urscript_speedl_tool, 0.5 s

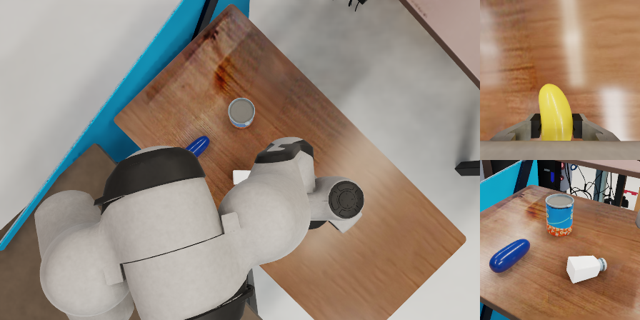R 189 966 -38, -1 100 0, 68 0 -73, 34. Camera 1015, 0 100 5, 100 0 0

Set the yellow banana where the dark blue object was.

speedl(in_tool([-0.126, -0.058, -0.005, 0.00, 0.00, 0.00]), a=5)
rq_move(160)
